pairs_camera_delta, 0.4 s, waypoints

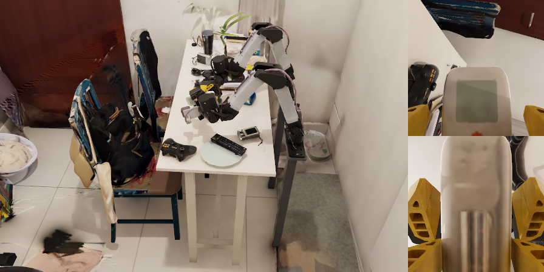R 7 -182 1814, -46 67 -58, 29 73 62, 54. L -39 -166 1818, -44 -45 78, -29 -74 -60, 82. Camera 1203, -1 -76 -65

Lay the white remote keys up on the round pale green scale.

R: position x=+0 y=+0 z=+0 grip=-23 | L: position x=-1 y=+0 z=+1 rotation rx=+0.0 ry=-0.1 rz=-0.4 grip=-4
